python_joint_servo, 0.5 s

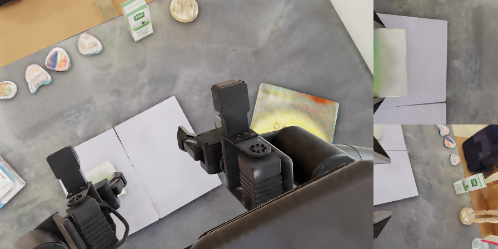R joints 2 -29 49 -142 -80 25 -89, 279 -28 223, 60 12 -79, -10 -97 -22, 65. L joints 3 59 -42 -127 97 26 67, 273 214 81, 35 2 -94, 6 -100 0, 80. Camera 178 47 919, 17 -8 -98, -42 -91 0
right.servo_j([0.028, -0.509, 0.855, -2.470, -1.390, 0.437, -1.548])
right.gripper.move(0.065)
left.servo_j([0.054, 1.023, -0.734, -2.214, 1.686, 0.453, 1.163])
left.gripper.move(0.080)

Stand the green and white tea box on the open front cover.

right.gripper.move(0.066)
left.servo_j([0.062, 1.047, -0.724, -2.262, 1.718, 0.445, 1.197])
left.gripper.move(0.100)
